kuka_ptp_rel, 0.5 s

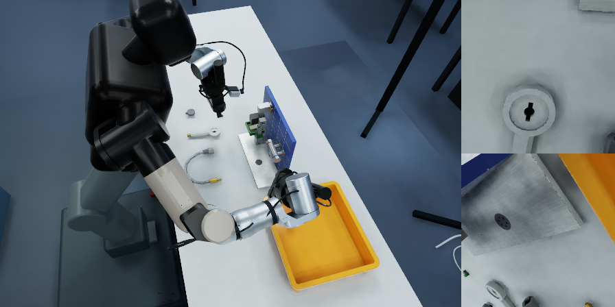R joints -43 -53 14 -75 -95 81 -49, 382 -229 167, 0 65 -76, -57 -63 -53, 48. L joints -40 52 -34 -128 48 100 22, 271 181 152, 9 -1 -100, 4 -100 1, 46. Camera 92 -727 1114, 15 57 -81, 97 -26 0

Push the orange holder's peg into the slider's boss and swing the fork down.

R: PTP_REL {A1 2.08, A2 -5.50, A3 8.03, A4 -15.59, A5 28.48, A6 -6.88, A7 -7.12}
R: GRIP(47.9)
L: PTP_REL {A1 -3.38, A2 8.91, A3 -0.56, A4 10.59, A5 22.27, A6 -0.78, A7 6.47}
L: GRIP(46.9)
